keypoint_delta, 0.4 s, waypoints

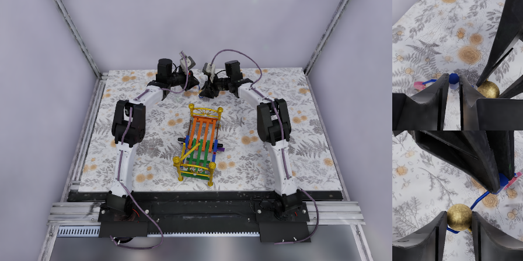R 13 855 724, -89 37 25, 27 -2 96, 27. L -12 825 763, 84 26 47, 49 -1 -87, 12. Camera 949, -2 86 51, 100 2 0

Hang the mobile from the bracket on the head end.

R501508498507501523493502472 L500500500494500510506500490
